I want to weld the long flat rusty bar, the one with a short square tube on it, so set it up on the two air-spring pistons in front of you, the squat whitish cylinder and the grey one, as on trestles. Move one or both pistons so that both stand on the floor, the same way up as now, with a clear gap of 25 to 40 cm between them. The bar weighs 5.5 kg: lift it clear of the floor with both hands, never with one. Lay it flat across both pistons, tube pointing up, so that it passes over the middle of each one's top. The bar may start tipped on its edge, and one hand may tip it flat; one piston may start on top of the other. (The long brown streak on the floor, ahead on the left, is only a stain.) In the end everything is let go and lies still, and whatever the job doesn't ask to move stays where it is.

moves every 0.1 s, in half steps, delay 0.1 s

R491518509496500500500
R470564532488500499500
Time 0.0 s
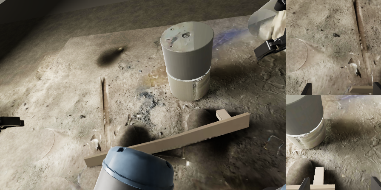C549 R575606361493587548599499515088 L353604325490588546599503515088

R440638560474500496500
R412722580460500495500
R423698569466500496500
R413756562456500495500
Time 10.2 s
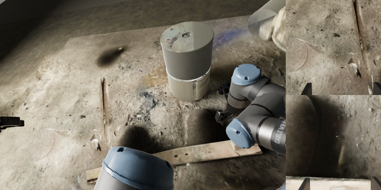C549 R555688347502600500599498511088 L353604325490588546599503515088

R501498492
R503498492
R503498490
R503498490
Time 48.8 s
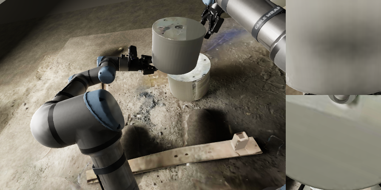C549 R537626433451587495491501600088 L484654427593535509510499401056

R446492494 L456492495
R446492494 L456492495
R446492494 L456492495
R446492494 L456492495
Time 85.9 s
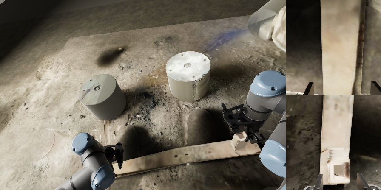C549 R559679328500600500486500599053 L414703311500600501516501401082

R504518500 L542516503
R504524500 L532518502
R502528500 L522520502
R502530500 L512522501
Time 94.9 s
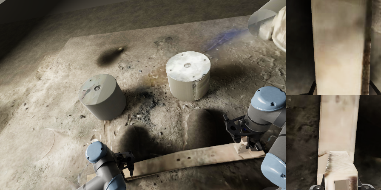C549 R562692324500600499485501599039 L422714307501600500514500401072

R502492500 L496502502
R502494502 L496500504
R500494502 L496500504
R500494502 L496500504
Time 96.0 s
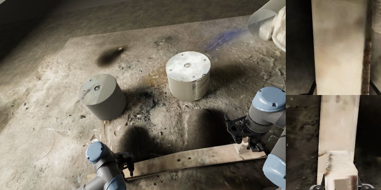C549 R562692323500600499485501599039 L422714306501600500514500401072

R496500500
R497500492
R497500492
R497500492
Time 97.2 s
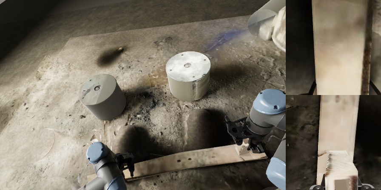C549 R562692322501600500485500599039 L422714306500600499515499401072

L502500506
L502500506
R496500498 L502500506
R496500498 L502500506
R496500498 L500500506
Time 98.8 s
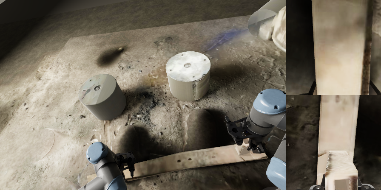C549 R563692322501600500485500599039 L422714306500600499515499401072

R496500500498500500527 L499496508502500498516
R496500500498500500527 L499494508502500498516
R500500500500500500527 L500500500500500500516
R500500500500500500521 L500500500500500500512
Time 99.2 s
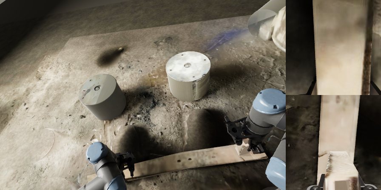C549 R562692322501600499485501599053 L423713306500600500515500401082

R500500500500500500505
hold
hold
R500504500500500500481 L500502504
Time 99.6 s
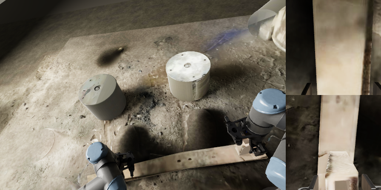C549 R562692322501600499485501599066 L422713306500600500515500401088

R500508500500500500481 L500504506
R500512502500500500481 L499504510
R500514502 L499504512
R500514504500500500492 L499502512
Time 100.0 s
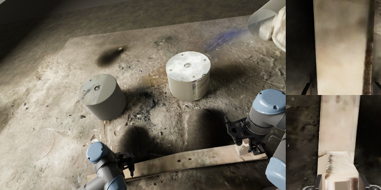C549 R562693322501600499485501599051 L422714306500600500515499401088

R500512506 L499500512
R499508508 L499498512
R499504510 L499496512
R499500510 L499494512
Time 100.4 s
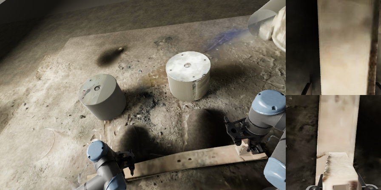C549 R562694323501600499485501599047 L422714308500600500515499401088

R499496510 L497492512
R499494512 L497492516
R497494516 L497494516
R497494520 L497496520
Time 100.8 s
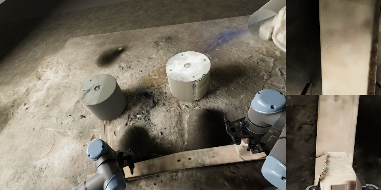C549 R562694323501600499485501599048 L422714309501600499515499401088

R496496522 L497496520
R497496518 L497496518
R500500500 L500500500
L500500500
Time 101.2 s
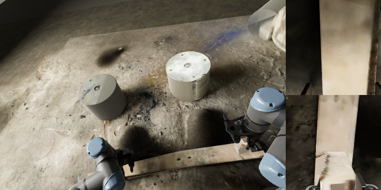C549 R562694325501600499485501599048 L422713310501600499515499401088

R500500498 L500500496
R500500496
R500500496
hold
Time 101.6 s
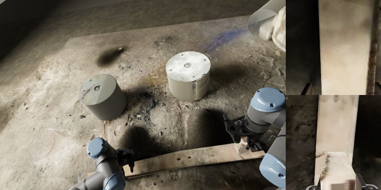C549 R562694325501600499485501599047 L422713310500600500514499401088

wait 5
L500502500
L500504500
R498498502 L500502502
R498496504 L500500504
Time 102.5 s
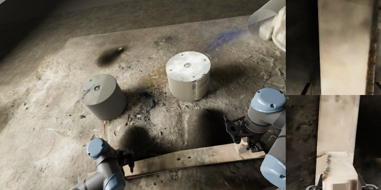C549 R562694324501600499485501599047 L422713310500600500515500401088

R498496504 L498498506
R498494506 L497496508
R497492508 L497494510
R497492510 L499496512
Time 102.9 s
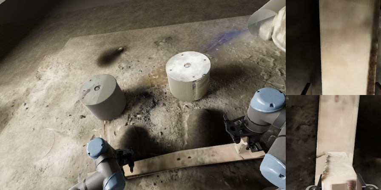C549 R562694324501600499485501599047 L422713310500600500515499401088

R497492512 L499496514
R497494516 L497496518
R496494522 L496496522
R496494526 L496496524
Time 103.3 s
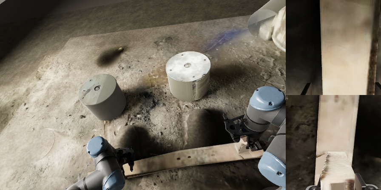C549 R562693325501600499485502599048 L422713311501600499515499401088

R496494530 L496496530
R496494534 L496496534
R495494538 L495498538
R493494542 L495498540
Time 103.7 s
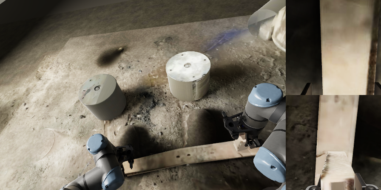C549 R562693328501600498485502599048 L422713314501600499515499401088

R494494534 L496498534
R494494534 L496498534
R500500500 L500500500
R500500500500500500500 L500500500
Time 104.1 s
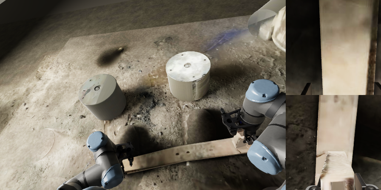C549 R561693332501600498485502599048 L421713316501600499515499401088

R503500492 L500498496
R502502494 L500496494
R502502496 L500498494
R500500498 L500498496
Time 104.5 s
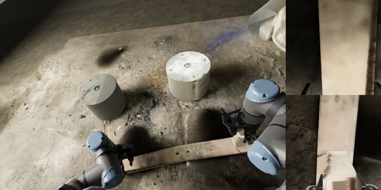C549 R561693331501600499485502599047 L421713316500600500515500401088

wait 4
R500500498 L500500498
L500500496
R500500498502500502500 L500500494500498500500
R500502496 L501500492
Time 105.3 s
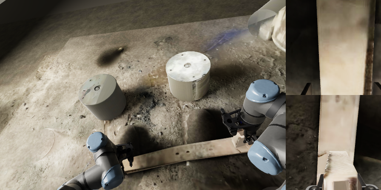C549 R561693331501600498485502599047 L421712315500600500515500401088

L501500492500496500500
L501500492
L501500492
L501500492
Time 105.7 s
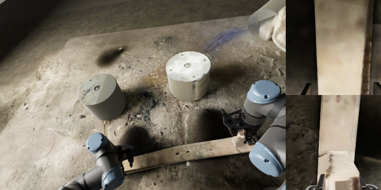C549 R562693331501600499485501599047 L421712315500600500516500401088

L500500494
R500500500502500500479 L500500496500500500469
R500500500502500500479 L500500498500500500469
R500500500502500500479 L500500498500500500469
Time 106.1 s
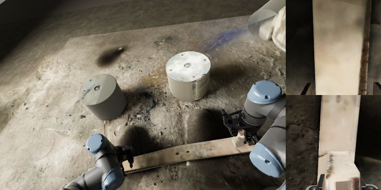C549 R561693331500600499485501599047 L422712314500600500516500401088

hold
R500500498500500500488 L500500500500500500481
R500500500500500500487 L500502496500500500485
R500500500498500500487 L500502498500500500485
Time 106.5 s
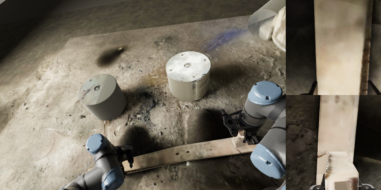C549 R561693331500600500485500599039 L421712314500600500516500401071

L500502498500500500485
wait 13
R500498500 L500500500
R500496502 L500498500
R500494502 L498498502
R500494502 L498496502
R500494504 L498496504
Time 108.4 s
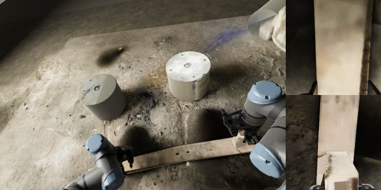C549 R561693331500600499485501599039 L422712314501600500516500401071

R498492506 L498494506
R498492506 L496494506
R497490508 L495492508
R497490508 L495492510
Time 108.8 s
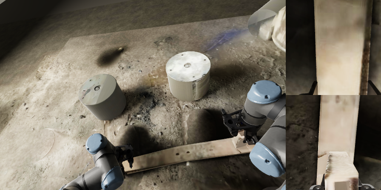C549 R561693330500600499485501599039 L422712314501600499516499401071

R497490508 L495492510
R497490508 L495492508
R498490506 L495490508
R498488506 L495490508
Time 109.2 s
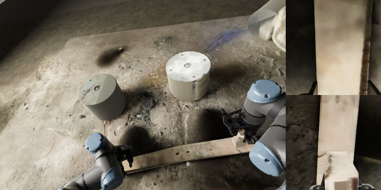C549 R561692331500600499485501599039 L421712314501600499516499401071

R498488506 L496488506
R498486504 L496486506
R498484504 L496484506
R498480504 L496482506
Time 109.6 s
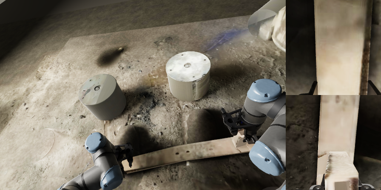C549 R561691331500600499485501599039 L421711314501600499516499401071

R498476506 L495480508
R498474506 L495476508
R498470506 L495472508
R498466506 L495468508
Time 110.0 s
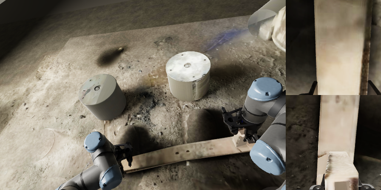C549 R561690331500600499485501599039 L421709314501600499516499401071

R498462506 L496464506
R498460506 L496462506
R498468504 L496468506
R498476504 L496476506
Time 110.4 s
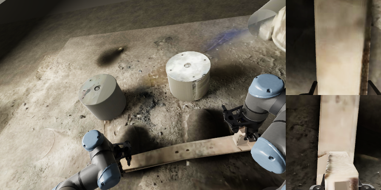C549 R561686331500600499485501599039 L421705314501600499516499401071

R500482504 L496484506
R500488504 L496490506
R498490506 L496492506
R498492506 L496494506
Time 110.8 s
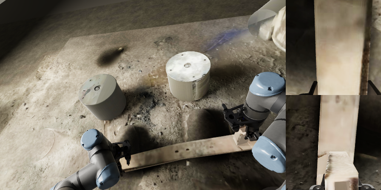C549 R561684331500600499485501599039 L421704314501600499516499401071

R498494506 L496494506
R498494506 L496496506
R498490506 L496490506
R498486506 L495486508
R498480506 L495480508
R498474506 L495474508
R498466506 L495468508
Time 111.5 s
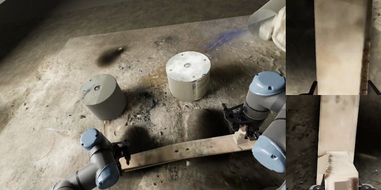C549 R561683331500600499485501599039 L421703314501600499516499401071

R499460508 L497462508
R497454508 L495456510
R497448510 L495450512
R497442514 L495444516
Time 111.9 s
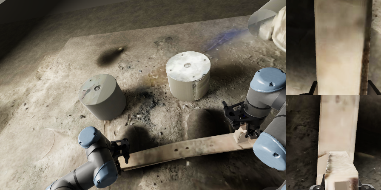C549 R561680331500600499485501599039 L421699314501600499516499401071

R497436516 L495438518
R497432520 L494434522
R494430524 L492432524
R494430526 L492430527
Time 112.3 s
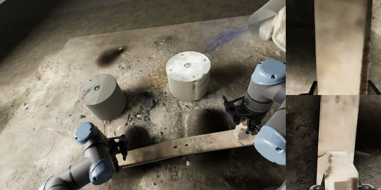C549 R561673332500600499485501599039 L421693316501600499516499401071

R494432530 L490430529
R494432532 L490432533
R494434534 L489432535
R493434538 L489434539
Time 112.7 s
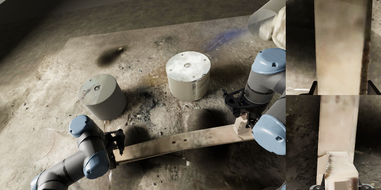C549 R560666335500600499485501599039 L420685318501600499516499401071

R491436539 L489436541
R491438543 L489438543
R491440545 L489440545
R491442547 L486442549
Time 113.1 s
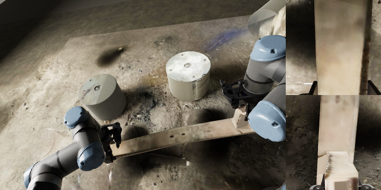C549 R559658340500600499485501599039 L419677323501600499516499401071

R490444549 L486444551
R490446549 L486448551
R490450551 L486452551
R490454551 L486456553
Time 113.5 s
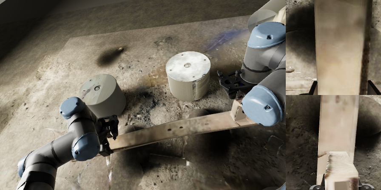C549 R558653345500600499485501599039 L418672328501600499516499401071

R490456551 L486458553
R490460551 L486462551
R490462549 L486464551
R491468543 L489470543
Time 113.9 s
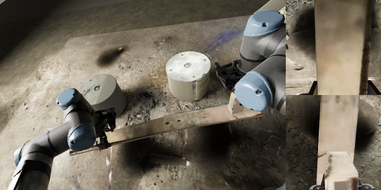C549 R556648350500600499485501599039 L417667334501600499516499401071

R493472542 L489472543
R493474542 L489474543
R494478534 L489478535
R493478538 L489478537
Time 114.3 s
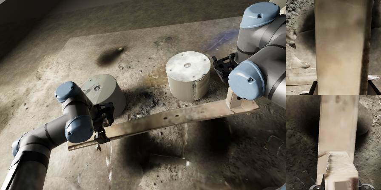C549 R555645355500600499485501599039 L416664338501600499516499401071

R493478540 L489478539
R496482534 L492482533
R493480536 L491482537
R493480538 L489482539
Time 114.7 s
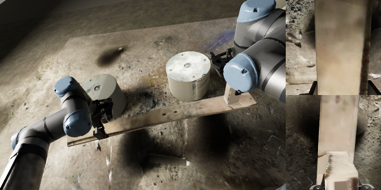C549 R554643359500600499485501599039 L415663342501600499516499401071

R496484532 L492484533
R493484538 L489484537
R493484540 L489484539
R496486534 L492486533
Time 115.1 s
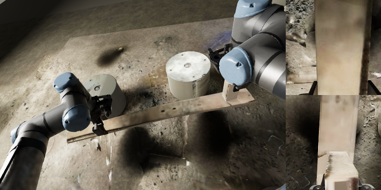C549 R553642362500600499485501599039 L414661346501600499516499401071

R493484538 L489486537
R493484542 L489486541
R494486534 L491488535
R493486538 L489488539
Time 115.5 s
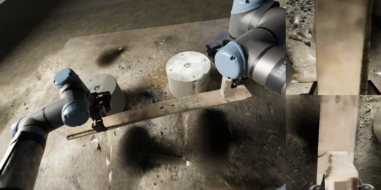C549 R552641366500600499485502599039 L413660350501600499516499401071

R493488542 L489490541
R495488536 L491490535
R493490540 L489490539
R493490542 L489490541
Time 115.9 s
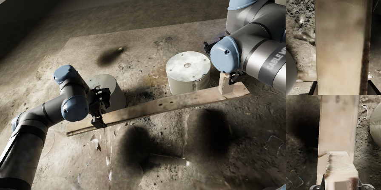C549 R551641370500600498485502599039 L412660354501600499516499401071

R495490536 L491492535
R493492540 L489492539
R493492542 L489494541
R495492536 L491494535
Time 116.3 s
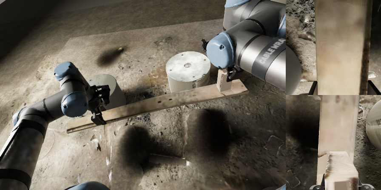C549 R550640375500600498485502599039 L411659358501600499516499401071

R493492540 L489494539
R493492542 L489494543
R493492536 L491494535
R493492540 L489494539
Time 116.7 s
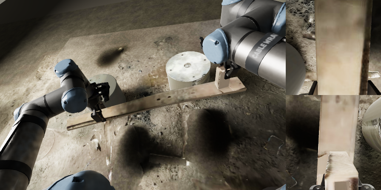C549 R550640378500600498485502599039 L410659361501600499516499401071

R493492544 L489494543
R495492536 L491494537
R493492540 L489494541
R493492544 L489494543
